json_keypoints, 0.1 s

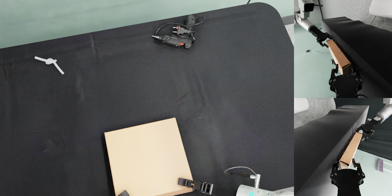R 292 -94 42, 46 75 -48, 9 49 86, 54. L 291 93 44, 44 -76 -48, -8 50 -86, 54. Camera 173 42 976, 37 -8 -92, -21 -98 0
{"right": {"points": [236.5, -183.8, 99.7, 288.5, -112.3, 10.5, 295.3, -75.8, 74.4]}, "left": {"points": [237.9, 184.0, 101.4, 288.1, 111.3, 12.1, 293.9, 74.5, 76.2]}}

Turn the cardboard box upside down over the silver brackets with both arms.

{"right": {"points": [236.2, -190.9, 100.7, 287.9, -119.6, 11.0, 294.7, -82.4, 76.0]}, "left": {"points": [238.9, 192.2, 103.0, 289.6, 119.8, 13.6, 295.3, 82.5, 78.5]}}
